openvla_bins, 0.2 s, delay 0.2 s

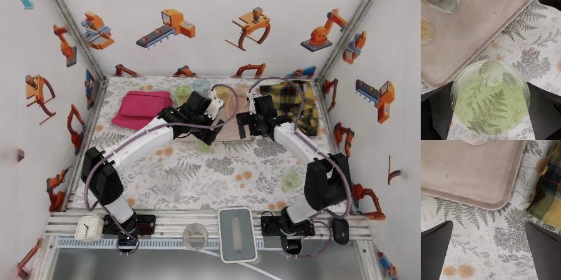R 176 -44 980, -18 -13 98, 96 -24 14, 95. L -19 -32 895, 41 -3 91, 75 58 -32, 84. Camera 946, 0 -48 -88

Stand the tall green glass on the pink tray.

140 144 116 128 132 138 254 128 121 132 127 123 119 113
